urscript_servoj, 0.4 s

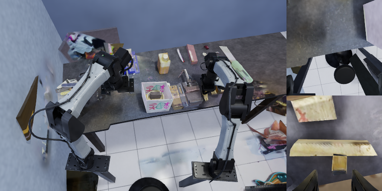R joints 2 129 109 -69 3 92, 439 -299 50, 1 -5 -100, -100 -1 0, 40. L joints -27 97 102 -88 0 -34, 288 164 220, 11 -6 -99, 11 -99 7, 98. Camera -142 26 927, 51 3 -86, 7 -100 0
servoj([0.0433, 2.2564, 1.8992, -1.2089, 0.0519, 1.6075]) # right
rq_move(151) # right
servoj([-0.4723, 1.6965, 1.7808, -1.5272, -0.0052, -0.5921]) # left
rq_move(1) # left

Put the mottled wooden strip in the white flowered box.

servoj([0.0370, 2.2658, 1.8481, -1.1707, 0.0466, 1.5925]) # right
rq_move(152) # right
rq_move(0) # left
